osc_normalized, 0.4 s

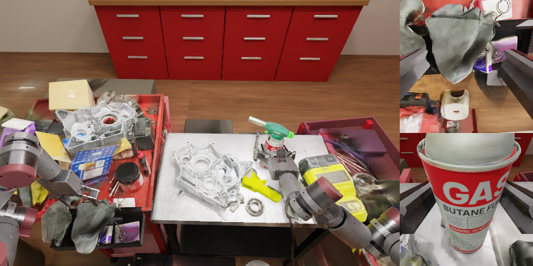R 575 -208 122, 91 -2 -41, -2 -100 1, 66. L 324 469 98, 4 0 -100, 1 -100 0, 82. Camera -7 45 857, 66 4 -75, 4 -100 -1

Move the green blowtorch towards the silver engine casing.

[0.095, 0.146, -0.011, 0.009, 0.012, 0.680, -0.22, 0.000, 0.000, 0.000, 0.000, 0.000, 0.000, -0.99]
